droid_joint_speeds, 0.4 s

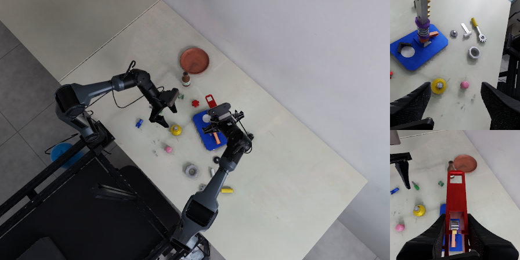R joints 16 108 -100 40 63 -65, 412 -50 264, 24 66 -71, 94 -33 1, 31. L joints -13 94 -64 -45 64 67, 282 90 192, 1 -65 -76, -87 -38 31, 78. Camera 105 -255 1337, 18 20 -96, 73 -68 0

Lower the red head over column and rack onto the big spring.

[0.00, 0.01, -0.01, 0.00, 0.00, 0.00, 1.00, 0.00, 0.00, 0.00, 0.00, 0.00, 0.00, 0.22]
